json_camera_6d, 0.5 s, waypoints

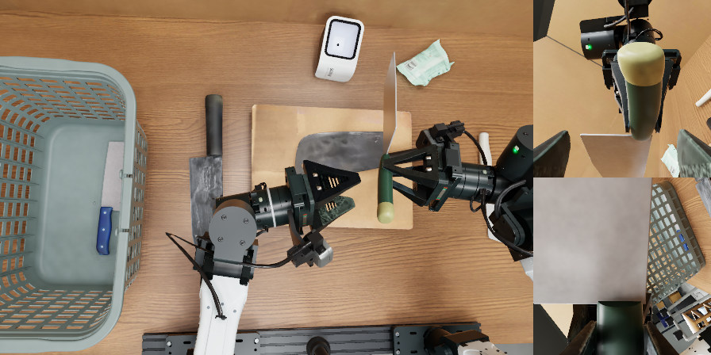R 191 -11 566, -98 -15 15, 4 57 82, 27. L 120 22 529, 98 -19 3, 8 55 83, 64. Camera 851, 9 -9 -99
{"right": {"position": [0.191, -0.011, 0.566], "rotation": [0.205, -0.812, 0.547, 0.041, 0.565, 0.824], "gripper": 0.027}, "left": {"position": [0.120, 0.022, 0.529], "rotation": [0.176, 0.813, -0.555, 0.077, 0.551, 0.831], "gripper": 0.064}}

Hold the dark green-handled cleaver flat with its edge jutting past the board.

{"right": {"position": [0.191, -0.007, 0.561], "rotation": [0.189, -0.823, 0.536, 0.046, 0.553, 0.832], "gripper": 0.000}, "left": {"position": [0.125, 0.031, 0.544], "rotation": [0.158, 0.794, -0.587, 0.060, 0.586, 0.808], "gripper": 0.065}}
